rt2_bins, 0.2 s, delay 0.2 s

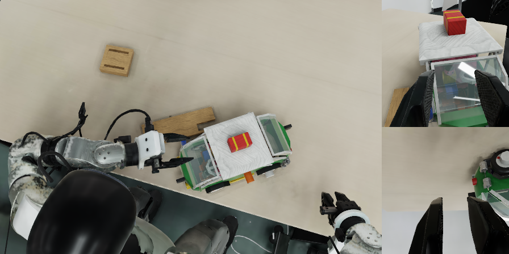R 258 -372 123, 59 27 -76, -36 93 5, 24. L 231 -49 160, 49 -84 -23, -87 -50 -3, 40. Camera 55 -128 928, 28 11 -95, 36 -93 0

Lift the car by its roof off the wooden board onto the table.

0 128 128 128 128 128 128 181 130 150 128 126 126 122 128
